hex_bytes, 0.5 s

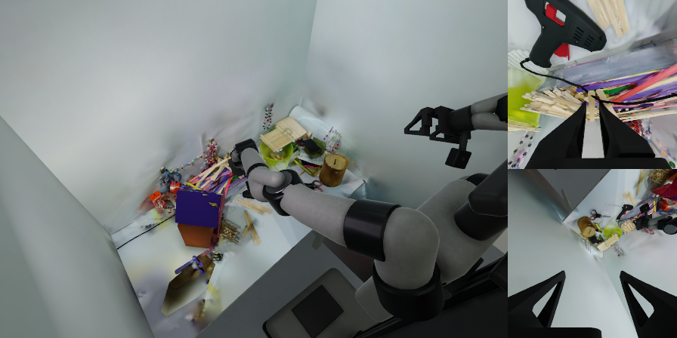R 450 517 535, -34 82 45, -94 -34 -9, 89. L -44 863 681, -18 91 38, -91 -1 -41, 21. Camera 955, 1 78 62, 100 -1 0

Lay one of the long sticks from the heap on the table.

8008008008008008000248088068297FD7F77FDF30
